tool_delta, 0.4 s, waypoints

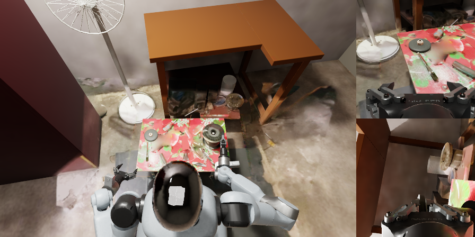R 278 1173 650, 8 1 100, 14 99 -2, 12. L -331 1172 421, 24 59 77, 96 -1 -29, 102. Camera 1293, -2 83 55, 100 2 0

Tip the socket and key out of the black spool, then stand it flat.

R443448498500501455488
